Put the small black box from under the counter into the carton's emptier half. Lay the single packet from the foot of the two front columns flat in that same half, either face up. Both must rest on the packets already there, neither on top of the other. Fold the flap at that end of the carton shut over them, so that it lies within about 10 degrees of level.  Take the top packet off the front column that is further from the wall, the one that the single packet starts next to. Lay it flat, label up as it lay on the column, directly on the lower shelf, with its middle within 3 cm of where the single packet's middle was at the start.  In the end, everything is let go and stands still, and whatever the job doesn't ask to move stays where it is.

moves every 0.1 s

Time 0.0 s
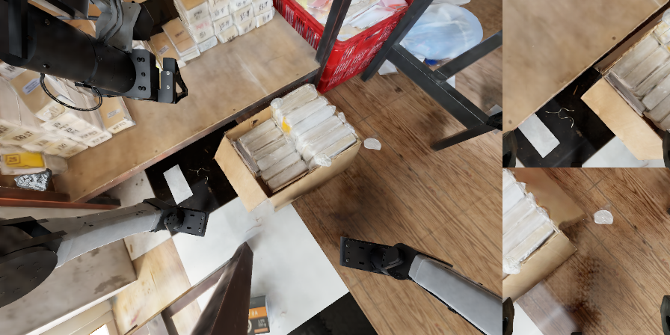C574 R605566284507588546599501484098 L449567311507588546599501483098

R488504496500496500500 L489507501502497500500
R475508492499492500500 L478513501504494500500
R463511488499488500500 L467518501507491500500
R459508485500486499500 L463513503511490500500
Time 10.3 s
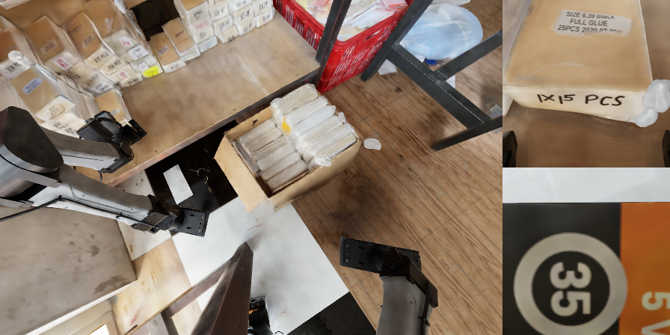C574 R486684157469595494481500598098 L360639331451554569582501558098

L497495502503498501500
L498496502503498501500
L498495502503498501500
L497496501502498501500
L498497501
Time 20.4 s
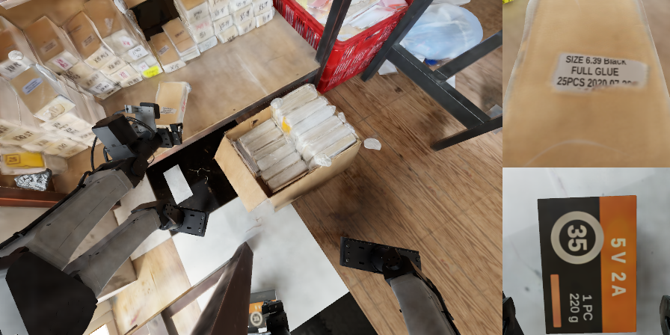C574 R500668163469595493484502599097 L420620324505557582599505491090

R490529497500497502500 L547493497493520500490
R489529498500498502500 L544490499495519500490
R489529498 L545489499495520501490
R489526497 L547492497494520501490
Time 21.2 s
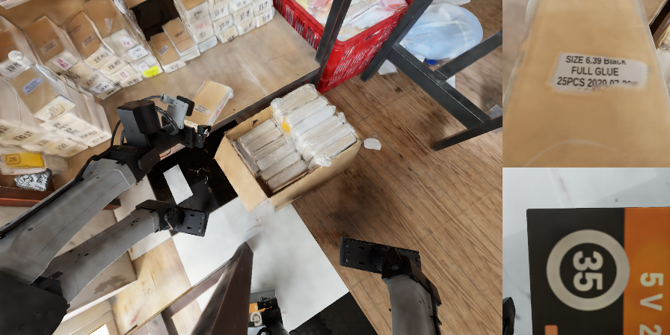C574 R496679161468594493482501598097 L448617322532564570589505454090

R495514503 L541509493490517506490
R497512503 L541509494490516507490
R498511503 L540508494491516507490
R498511503 L540509493492516507490
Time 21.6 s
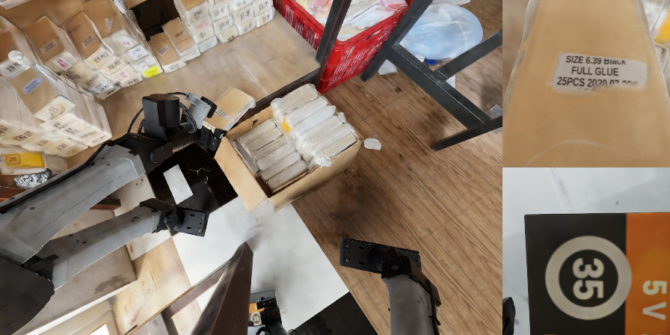C574 R495679160468594493483502598097 L461619320541570559579505439090

R498511503 L539510493491516508490
R498511504 L537511493491515508490
R499509503 L538513492491516508490
R499505502 L535515492492515508490
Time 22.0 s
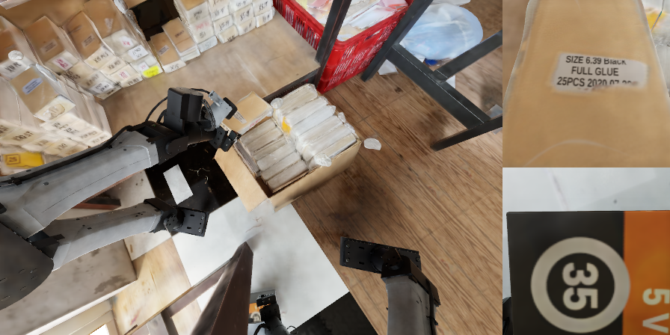C574 R495682161467594493482501598097 L474621319545575548569505428090

L531516492492513508490
L525517493492511508490
L520516494493509507490
R502501501 L516516495494508507490
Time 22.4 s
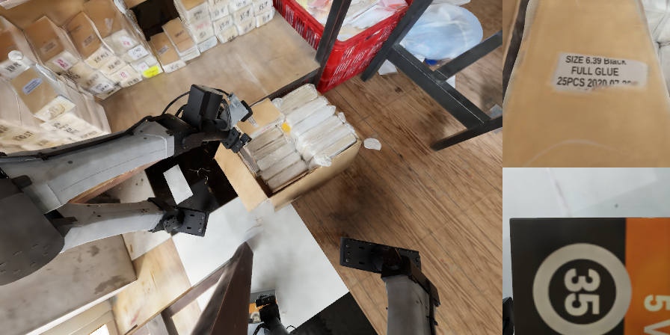C574 R494682161467594492481501598097 L483625318547579541561505421090

R502501501 L513515495494507506490
R502501501 L510513495495506505490
R502501501 L508511496495505505490
L508511496496505505490
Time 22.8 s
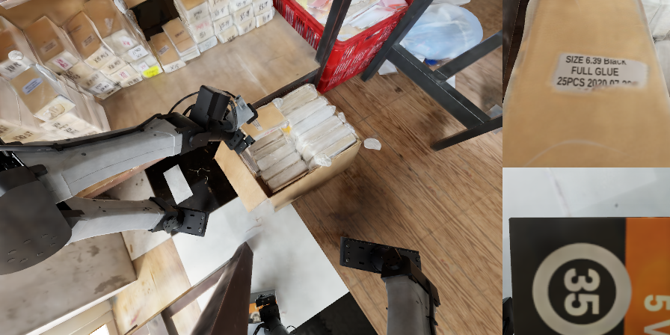C574 R494682161467594492481501598097 L485627317546580538558505419090

L509512497496505504490
L508513497496505504490
L508513498496505504490
L508509499497504503490
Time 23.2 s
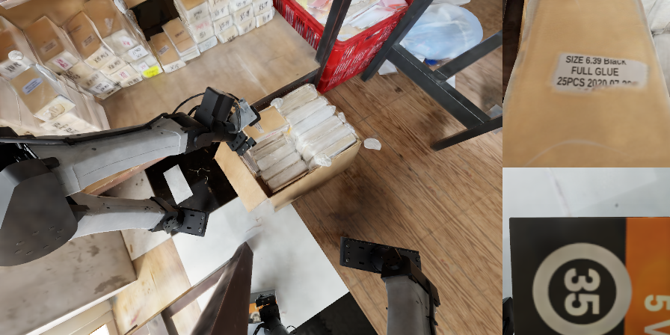C574 R494682161467594492481501598097 L486630316545582535557504418090

L508505500498504502490
L506503500498503502490
L506503500498503502490
L505503500498503502490
L505504500498503502490
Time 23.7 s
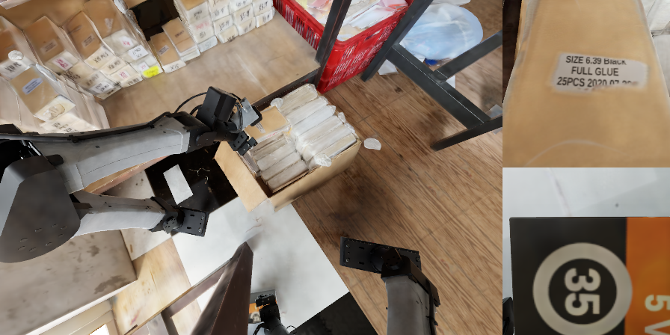C574 R494682161467594492481502598097 L487630317545582535556505417090

L503504499498503502490
L501505496497502502490
L499504495497501502490
L499504495497501501490
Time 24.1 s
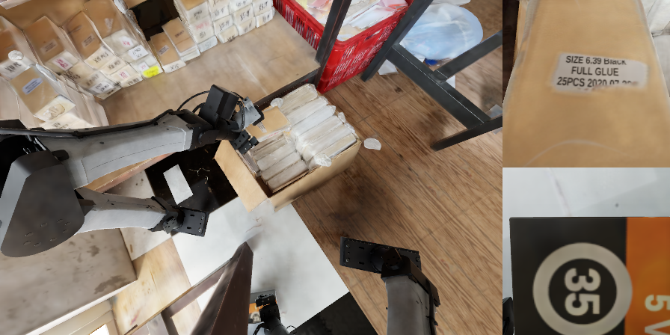C574 R494682161467594492481502598097 L488630317545583534554505416090

L498503496
L499502497
L500501498
hold
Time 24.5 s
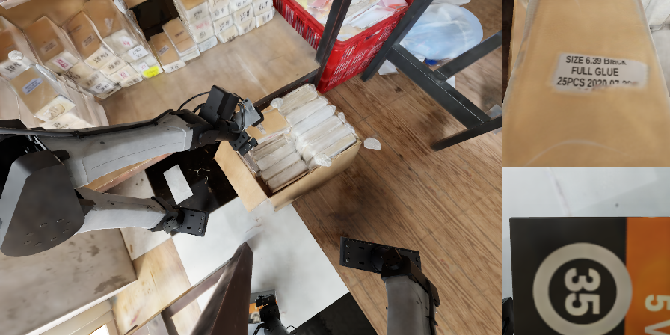C574 R494682161467594492481502598097 L488631316544584533554504416090

hold
hold
hold
hold
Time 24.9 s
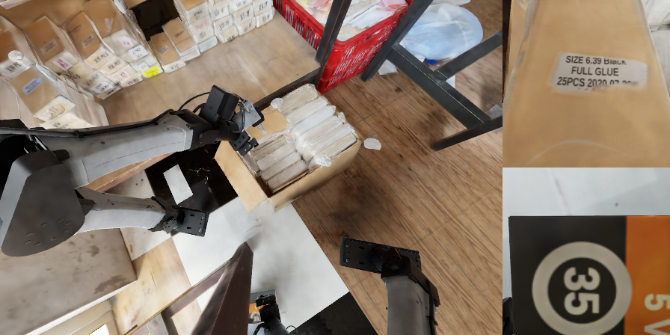C574 R495682161467594492481501598097 L488631316545583532554504416090

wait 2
R501503502501500499500 L500509499
R502505503502499498500 L501519497499500499490
R502506503 L501531495498500498490
R500505502 L501541493498501497490
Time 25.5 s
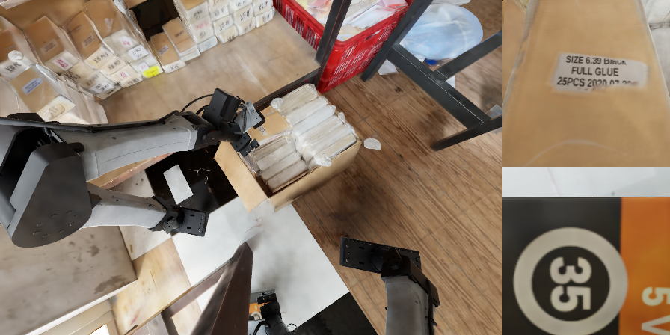C574 R496684163469595494482500598097 L489636316545584530553502415090

R497501500500499501460 L500545491498500497490
R496499498499499501460 L501542492499500497490
R496498497499499502460 L502533496500500497490
R496498497499499502460 L504526499501499497490
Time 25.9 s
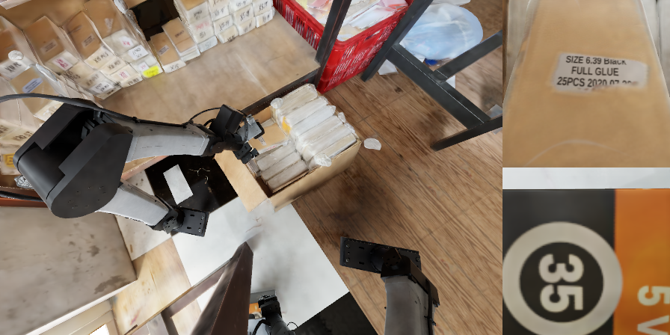C574 R496684163470595495482500598070 L488649314544586526552499415090

R496498497499499502460 L504523499499499501490
R496498497499499502460 L502525497497499505490
R496498497 L499527495493499511490
R496498497 L495533492489499517490
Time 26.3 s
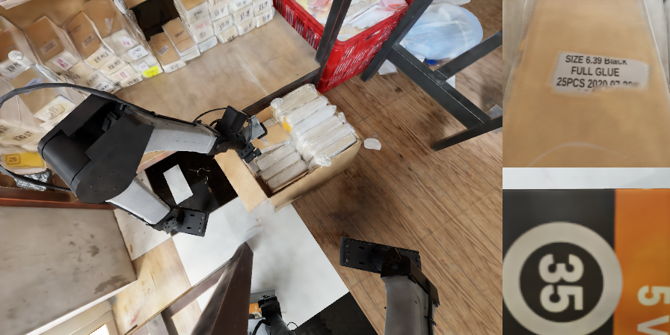C574 R496684163470595495482500598070 L490653316543587525551500414090

R496498497 L493538491487498521490
R496498497 L493541490486497522490
R499491498 L494536490489496519490
R501484499 L494529492491496516490
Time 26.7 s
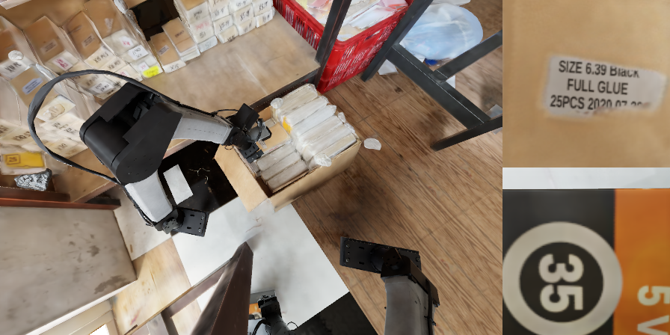C574 R496684163470595494481500598070 L489662315526595515550500414090

R508472502 L495522492493497512490
R514459505500502501490 L494520493493497510490
R515448505499503502490 L494517493495497507490
R511441504498505503490 L494515492496497506490
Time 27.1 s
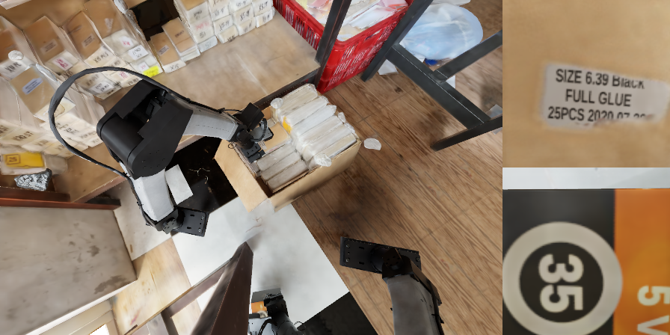C574 R502677167471596495482499598070 L489664315520597511550499414090

R511445504498506503490 L494513492497497505490
R517450507499507502490 L494513492497497504514
R522453511501507501490 L494513492497497504509
R525453514502508500490 L494512492497497504508
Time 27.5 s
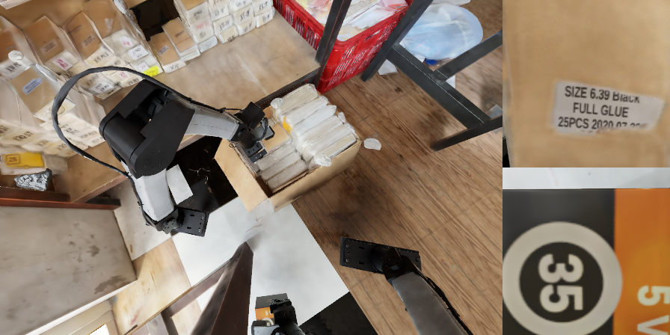C574 R507664169470595494485502599070 L491664317522597513551500414097

R516462510502507501490 L489513487496497506500
R515462512502507502490 L484509483495498507500
R518461515502507502490 L483502485495498507500
R524455518502508501490 L482495486496499507500
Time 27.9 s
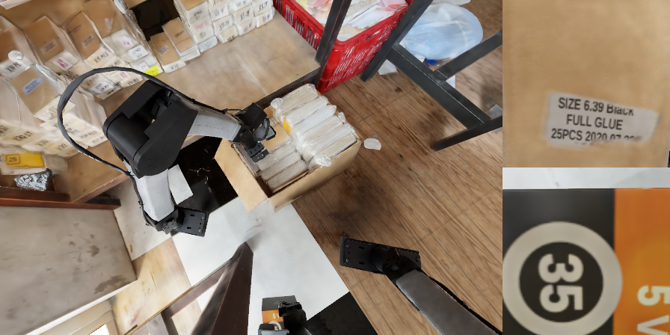C574 R512654172470595495489502599070 L492665317522597512552499415097

R516463513502507502490 L482495487496499506500
R519458518502509502490 L482478488498498505500
R526455526503510501490 L481461490500498503500
R530450539504513501490 L478442490501496500500
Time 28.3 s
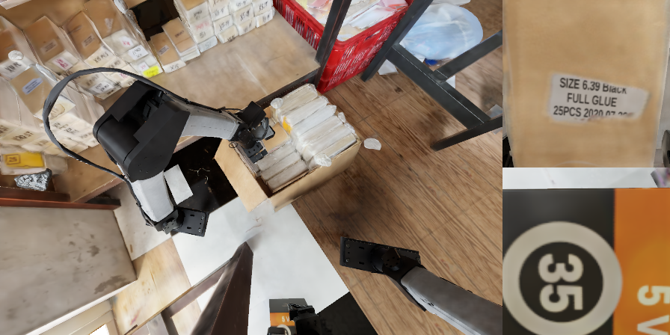C574 R517643176469595495495503600070 L491659315522597512553499415097

R528451548504516501490 L475432490502495499500
R523464553504517500490 L470439489502493499500
R520477558505518498490 L464451489500491500500
R519484558506517498490 L459462489499490501500
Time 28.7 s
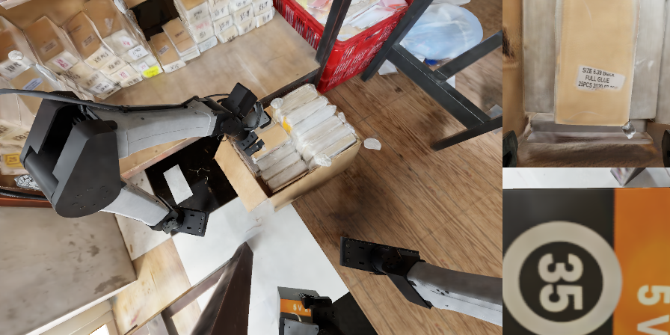C574 R522632189467595499509504600070 L488639316528594521557501418097

R517484554505516498490 L456468490499489500500
R514483552504514500490 L455469493501488499500
R513482551504513500490 L454469495502487498500
R512487536503508500490 L465479493501490500500
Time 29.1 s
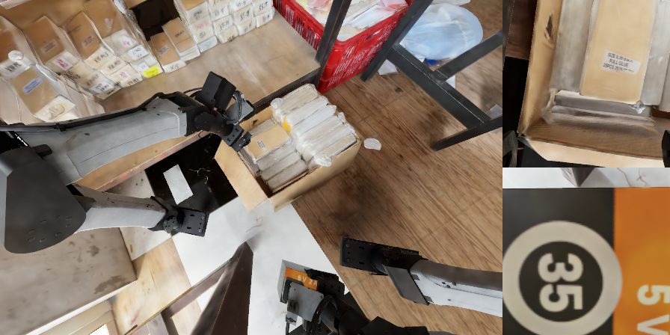C574 R524628205468595506526503596070 L478627317529591528567502426097

R513488533503507499490 L465481494501490500500
R513488535502507499490 L462482494501489499500
R513486542502510499490 L454477497503486498500
R512487532502507500490 L462481496502488499500
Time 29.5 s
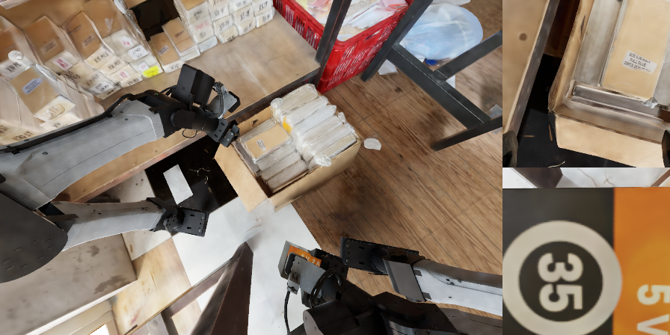C574 R526626217470595511538501593070 L469620319529589536575502434097

R511488529501506500490 L466480495502489498500
R509488531501506500490 L464482495502488498500
R508486538500509500490 L457477497503486497500
R506486528501506501490 L466482495502489498500
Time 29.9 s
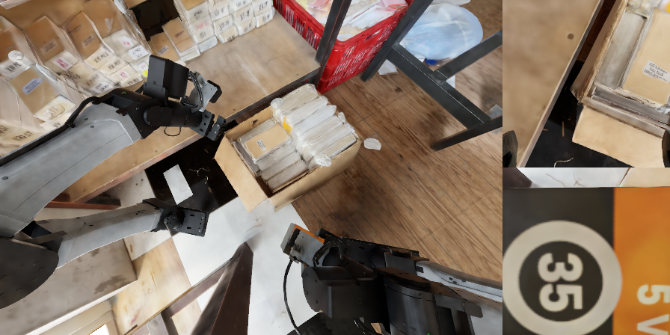C574 R528625227473595515547500588070 L461613321528586544582503443097

R502485527501506502490 L468482494502490497500
R497484531501507503490 L467482494502489497500
R495483539501511504490 L461475496504487496500
R493483530501508504490 L470479495504490496500
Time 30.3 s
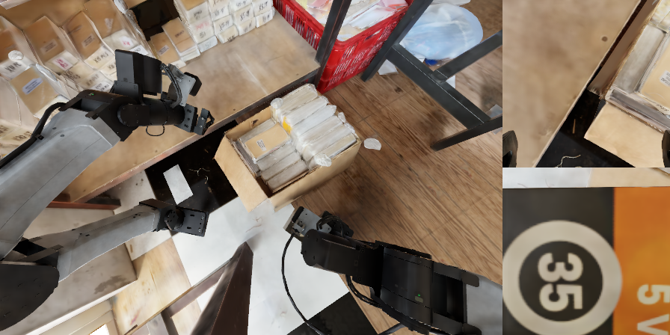C574 R531625239478596518558498581070 L450606323524582552589502455097

R489484530502507505490 L471480495504490497500
R486484535502508506490 L469480496504489497500
R484485544503512506490 L462476497506486497500
R484483535504509507490 L472479496505490497500
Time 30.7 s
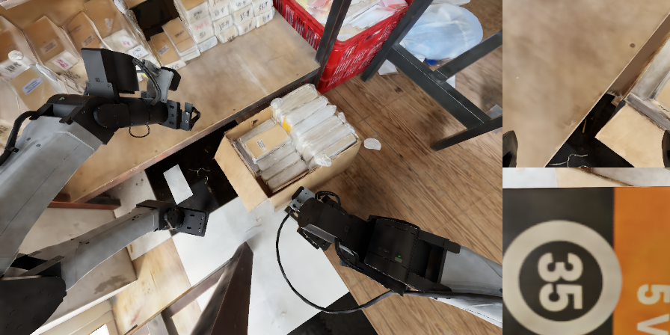C574 R531626249482596519567498574070 L440601323519579558594501467097

R482483534504508507490 L472479495506490498500
R482483539504509507490 L469480495507489498500
R483484547504511506490 L461479495508486499500
R481485550505510506490 L458479494509484499500
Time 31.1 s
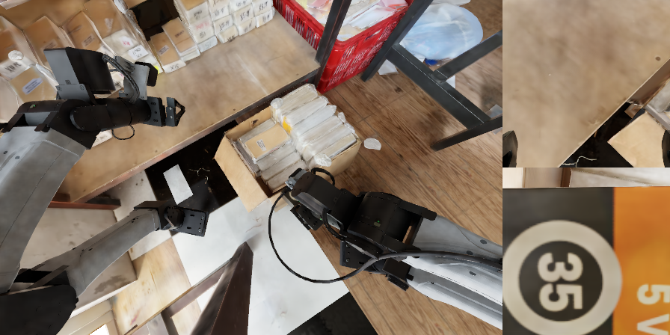C574 R528626260484596521575498566070 L430596324512575565598502480097

R479485550505509506490 L457482493508484500500
R479485546505507506490 L460485493508485500500
R479485546505506506490 L459486494508484500500
R479486545505505506490 L458485494509484501500
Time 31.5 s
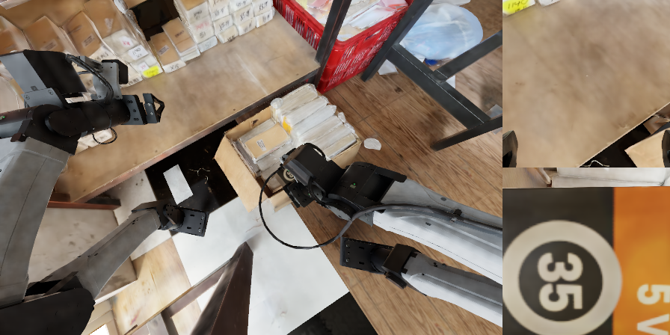C574 R525627273486596523581498559070 L417592323500571571600502498097

R479486543504504506490 L460486495509485501500
R479489541504503506490 L459485496510485501500
R480491538504502505490 L459485496510484501500
R481492535505502505490 L461485496510485501500
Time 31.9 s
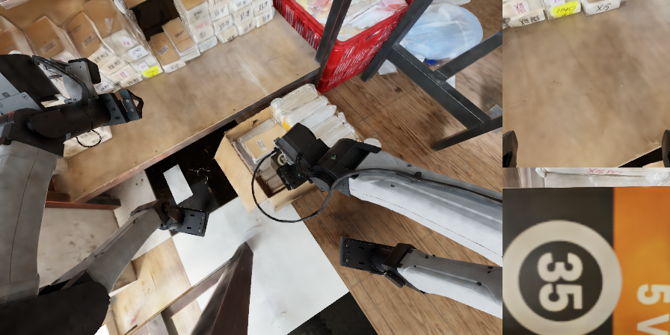C574 R521629284486596523583498555070 L403588322487566574599502516097

R482494531505501505490 L460484496511485502500
R483496528505501505490 L458483496511484502500
R484496526505501505490 L459484496511484502500
R485497522505501505490 L458487495510485503500
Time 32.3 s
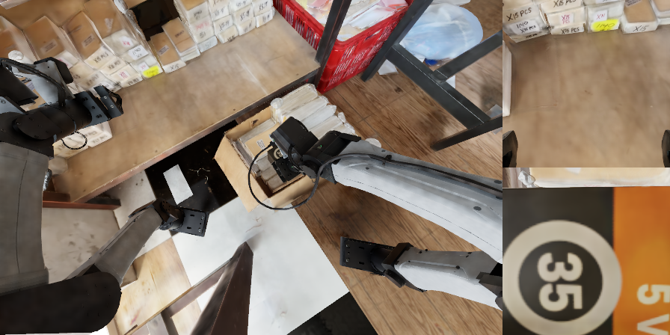C574 R519634290487596524584498554070 L390585320474560575595501532097

R485496519505500505490 L455490495510484504500
R486495517505500505490 L454494494509484504500
R487491515505500505490 L453498493509485504500
R488487514504500505490 L452499491509485505500
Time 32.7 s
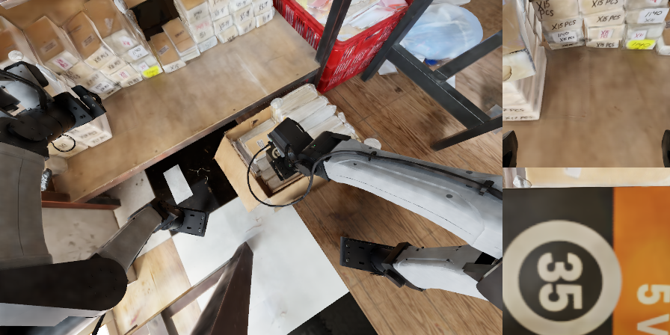C574 R518637292487596524584498554070 L376584318461555574588500547097

R489485512504500505490 L453499491508486506500
R490484512504500505490 L467497494507490506500
R491485511504501504490 L472496495507492506500
R491485511504501504490 L474496495506493505500
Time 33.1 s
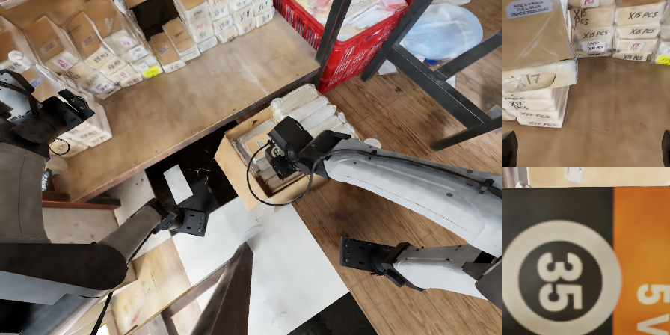C574 R517636293485596525584499554070 L366585317452551572583500556097

R492486509504501504490 L473498493505493505500
R495491505502500503490 L476499494504494504500
R498494502 L481498495504496504500
R499495501 L487498496504497503500
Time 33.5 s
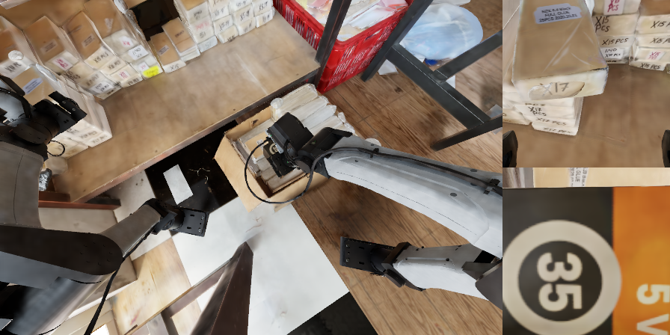C574 R516634294483595527584500554070 L359585316447548570579500561097

R499495501 L489498496503498503500
R499496500 L490498496503498503500
R499496500 L489500496502498503500
R500496500 L488500496502498503500
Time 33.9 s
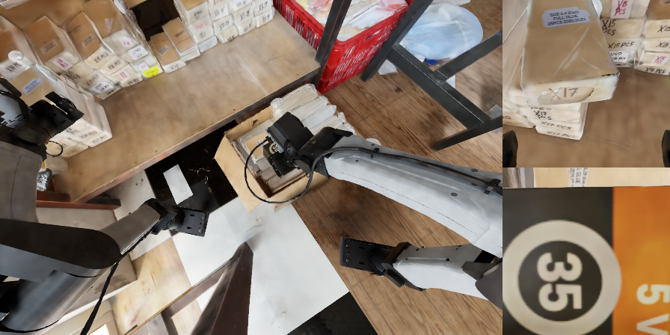C574 R515634294483595527584500554070 L357586316446547569578499562097

R500496500 L488500496502498503500
R500496500 L491498496502499503500
R500497500 L494497496502499503500
R500497500 L496496496502500504500
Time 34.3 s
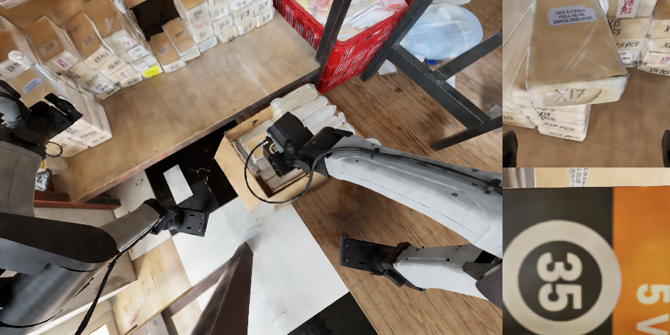C574 R515634294483595527584500554070 L355586316445547569578499563097

R500497500 L496496496502500504500
L496496496502499503500
L497497496501499503500
L498498496
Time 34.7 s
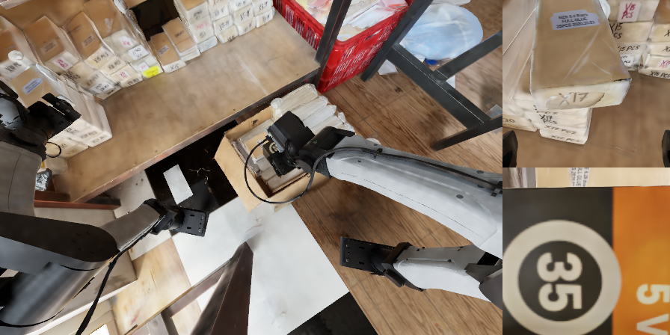C574 R515633295482595527584500554071 L354586315445546569578499563097

L499499497
L500497498
L501496499
L501495499
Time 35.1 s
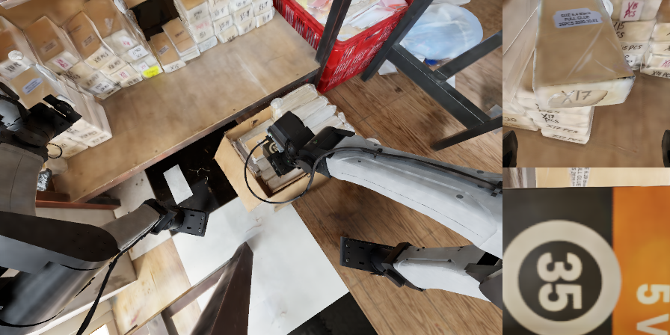C574 R515633295482595527584500554071 L354586315444546569577499563097

L501496499
hold
hold
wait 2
R502511499 L494510506
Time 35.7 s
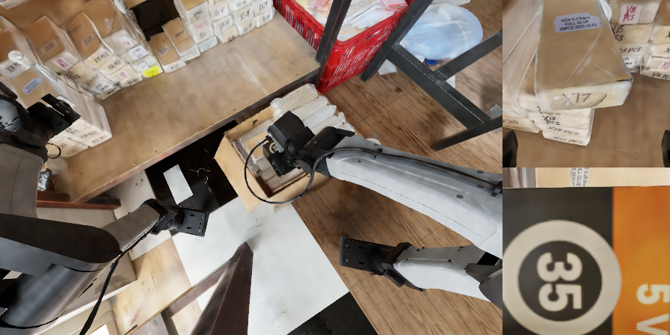C574 R515633295482595527584500554071 L354585315444544570578500563097

R503522498500501500490 L488520512500499500500
R505536497 L486525514
R507550495 L486528514
R506546496 L490516509
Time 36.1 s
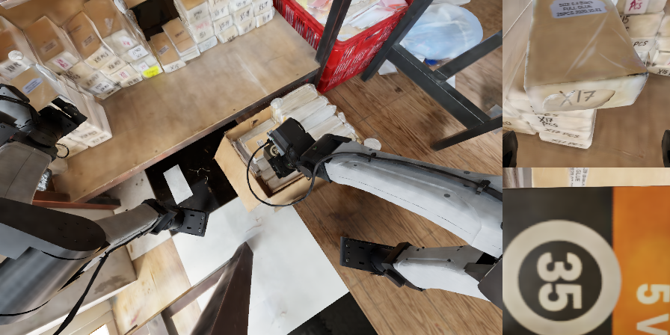C574 R516638294481594528584500554071 L351592317444546569578499563097

R504550498 L489506510
R503552499499501499490 L489504511
R503553498 L487506513
R505552497 L486503514
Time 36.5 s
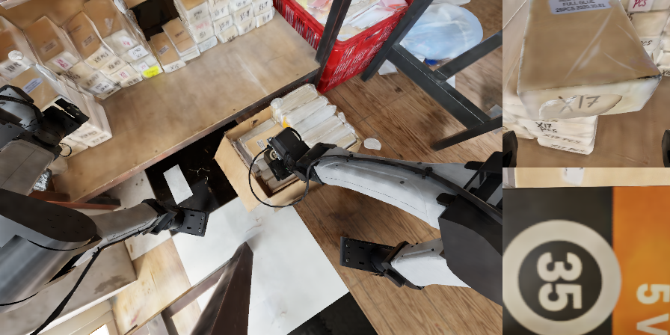C574 R516649294481594528584500554071 L349595319444546569578499563097

R505543497 L486497514
R504535497 L487491513
R505527496 L490490511502499502500
R506523495 L492493509
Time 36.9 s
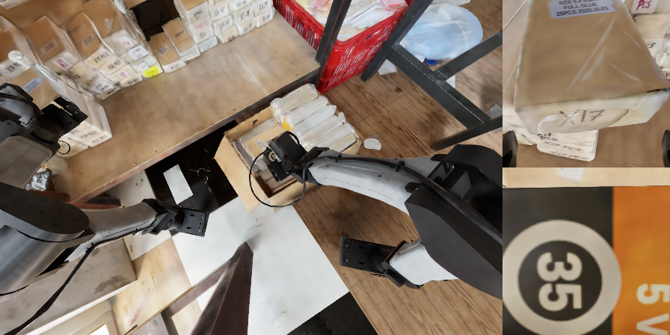C574 R515654295480593530584501554071 L347595321444546569578499563097

R507522493497501498528 L493494507
R509522491496501497528 L494495507
R509523491496501497523 L494495507
R511524489495501496500 L494495507
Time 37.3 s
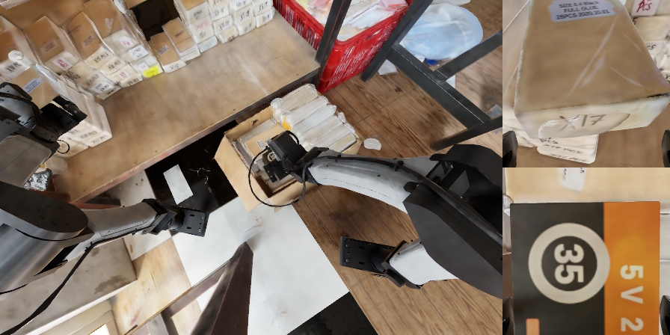C574 R514654296479593531584501554097 L346594322444545569578500563097

R511523488495501496500 L495496506
R510518489496501496500 L497498503
R506509494498501498500
R501502498
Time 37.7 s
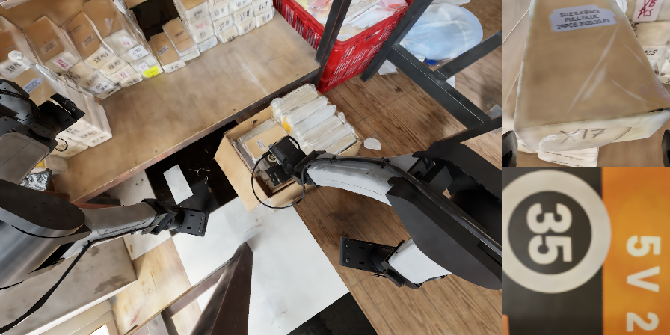C574 R517659293482595527584500554097 L345594323443545569577500563097

R500493499
R501486497
R501474495
R501462492501500500500
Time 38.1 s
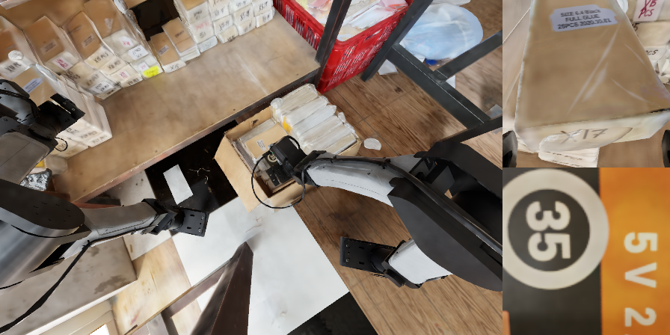C574 R517658293483595527585500553097 L345594323443545569577500564097

R498450489503499502500
R496445485505499503500
R499459484503499501500
R498467475504499500500
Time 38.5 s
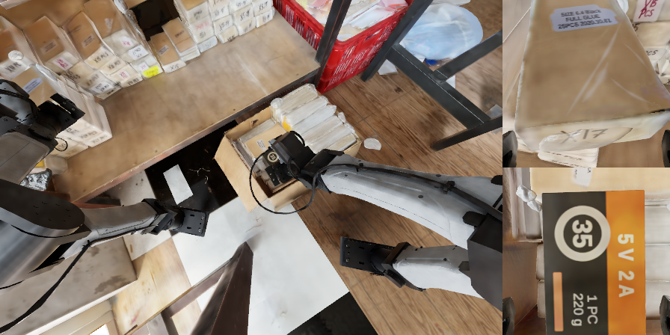C574 R515644291477592532585503553097 L345594323443545569577500564097

R499471469506500501500
R501475471506500500500
R498475475508501502500
R497478481509502503500
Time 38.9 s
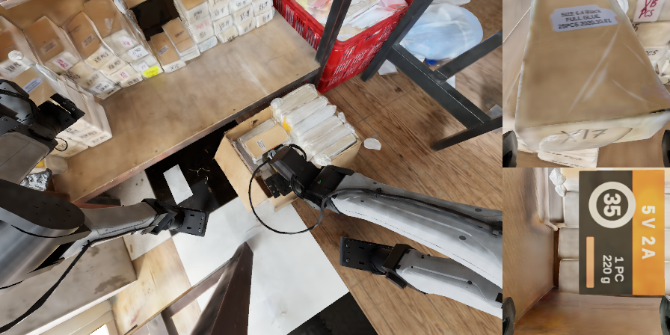C574 R514639281475591534583502555097 L345594323443545569577500564097

R499483480509502503500
R496482485510502504500
R494481492510503505500
R494481496510503505500
